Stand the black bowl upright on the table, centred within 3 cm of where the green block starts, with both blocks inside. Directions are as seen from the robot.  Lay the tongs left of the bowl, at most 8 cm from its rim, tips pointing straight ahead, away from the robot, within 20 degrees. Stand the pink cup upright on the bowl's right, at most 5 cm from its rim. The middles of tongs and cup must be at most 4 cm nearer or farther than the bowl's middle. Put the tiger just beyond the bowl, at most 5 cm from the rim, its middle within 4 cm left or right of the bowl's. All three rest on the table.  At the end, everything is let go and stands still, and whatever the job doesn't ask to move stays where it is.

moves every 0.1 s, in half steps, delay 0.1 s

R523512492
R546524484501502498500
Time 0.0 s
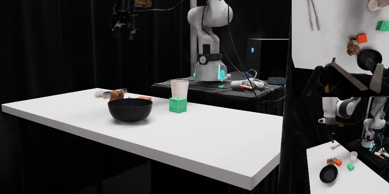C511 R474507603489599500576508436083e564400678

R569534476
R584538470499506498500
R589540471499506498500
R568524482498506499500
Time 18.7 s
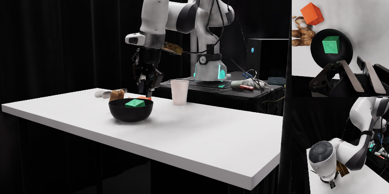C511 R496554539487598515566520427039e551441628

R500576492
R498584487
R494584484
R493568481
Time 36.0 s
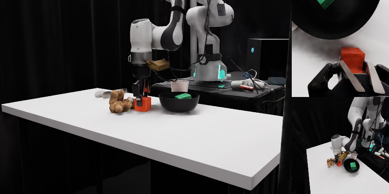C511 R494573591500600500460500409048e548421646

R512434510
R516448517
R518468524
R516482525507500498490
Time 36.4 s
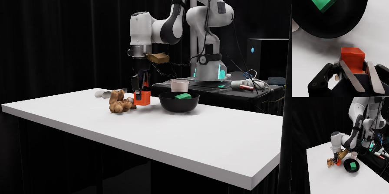C511 R493567589499600498459498409048e550418648

R516488523507500498490
R512488522506500500490
R510486517
R506486514
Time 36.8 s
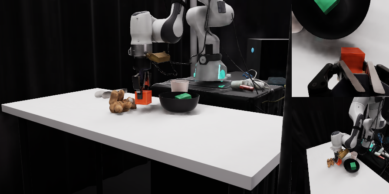C511 R495566591501600499460499408048e550417650

R504490507
R503494503
hold
R499504498
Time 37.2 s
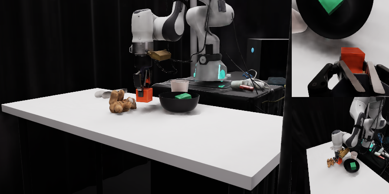C511 R496564592500600500460500408048e552416651

R497506497
R496504499
R496504499
R497504497
R497504497
R497504497
R497504497
R497480497500488500490
R499456496500476500490
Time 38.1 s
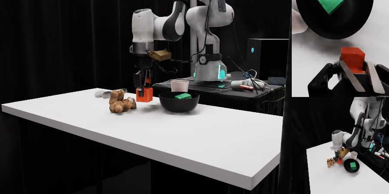C511 R496564592500600501460500408048e552415651

R510434493499462498490
R525414493499452498490
R549414487499446498490
R571424485497444497490
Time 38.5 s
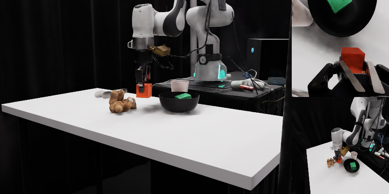C511 R496556590499600501478501402048e554412654

R592448485497442497490
R597468488499442498490
R574482496499458498490
R566488496499462498490
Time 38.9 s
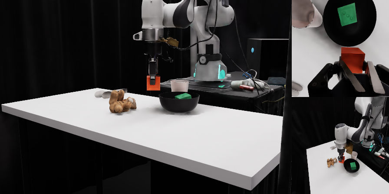C511 R508551587499600501504501400048e559408658

R555490495499464498490
R550490493498466499490
R543488494498472499490
R539492495496478499490
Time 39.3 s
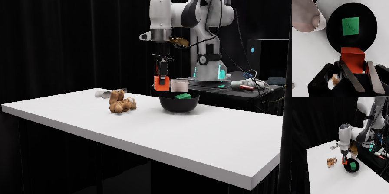C511 R515551586500600502518502402048e561407659

R532494497496482499490
R528496498496484499490
R524498496496486501490
R524498495496488501490
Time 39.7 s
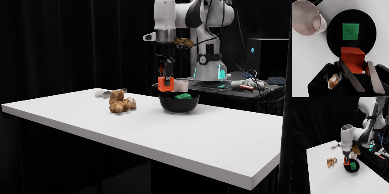C511 R518552586500600503523502403048e562407659

R524500495494488500490
R523500494494490500490
R516498496494492500490
R509496496496492501490
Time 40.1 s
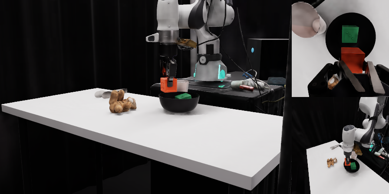C511 R521553585500600502526502403048e562407658

R505494495496494501490
R505492495496494501490
R505492495496494501490
R505494497496494499490
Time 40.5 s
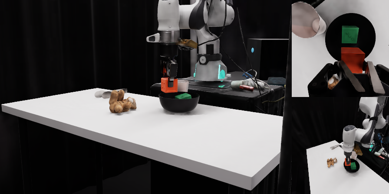C511 R521553585500600502527502404048e562407658

R504494501
R503494503
R501494502
hold
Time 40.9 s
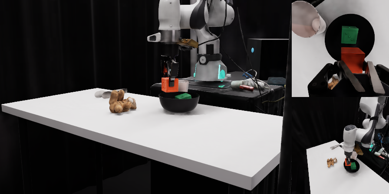C511 R522552585499600501530501405048e563407659

hold
hold
hold
hold
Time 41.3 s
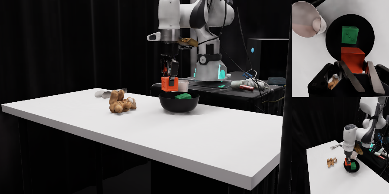C511 R522552585500600500530501405048e563406660

R502502499
hold
hold
hold
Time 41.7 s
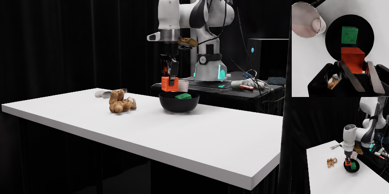C511 R522552585500600500529500404048e562406659

hold
R497520497
R495536495500502500490
R495554495
R493564494
R493558494
R495552495
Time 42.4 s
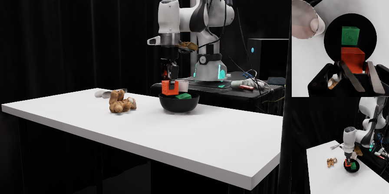C511 R522558585500600500529500404048e561408656

R496544493
R495536490
R495532490
R495526488
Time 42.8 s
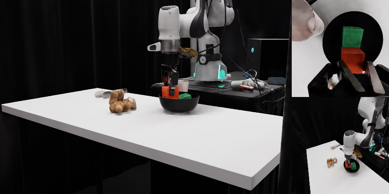C511 R523562586501600500529500404048e559411653

R496526491
R498526491
R500528492
R500526494
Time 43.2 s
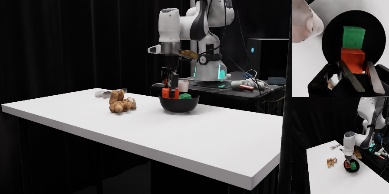C511 R523565586500600500529500404048e559412652

R500522494
R500516494
R498514491
R498512491
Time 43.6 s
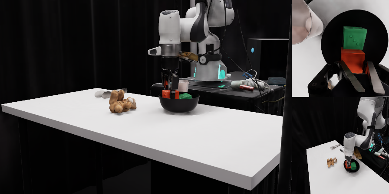C511 R523566586501600500529500404048e558412651

R498510491
R498508493
R498504493
R500502494
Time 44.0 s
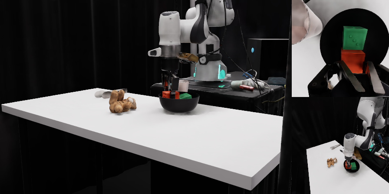C511 R523567586500600500529500404048e558413650

R499500496
hold
hold
hold
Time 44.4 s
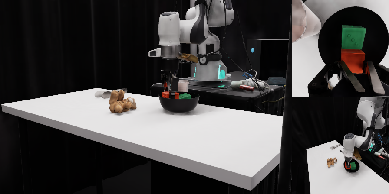C511 R523567585500600500529500404048e558414650

hold
R501498502500500500523
R501498502500500500523
R501498502500500500523
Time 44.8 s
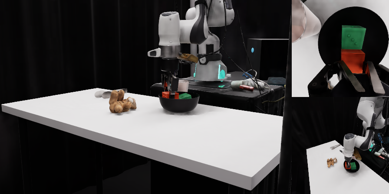C511 R523567585500600500528500404055e558414650

R501498502500500500517
R501498502500500500505
hold
hold
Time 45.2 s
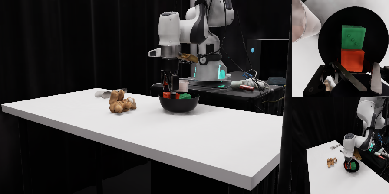C511 R523567585500600500528500404071e558413650

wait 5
R501472502
R501446502
R482410505502492501500
R463382512506486502500
R437394517508474502500
R411418520509466505500
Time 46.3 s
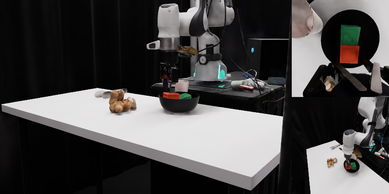C511 R520555584500600500532500405072e560409656

R402450522511464505500
R392478521513462506496
R388492520513462506500
R390498514513462506500
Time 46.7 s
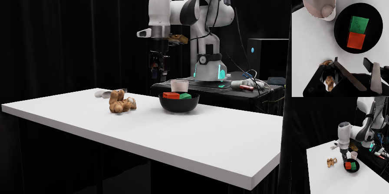C511 R508547587498600502546503411068e560407660

R386502513513462506500
R382504512513460506500
R387504511513462506500
R388504512513464506500
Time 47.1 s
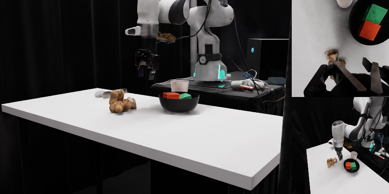C511 R495546588495600504560507421068e556409659

R397504512513466506500
R405504510513468506500
R418506510511472505500
R430506511511478505500
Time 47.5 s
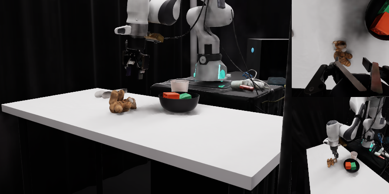C511 R485545589492600506569510429068e552411657

R438510512509482505500
R447514512509486505500
R451516511510488503500
R453516512508490502500
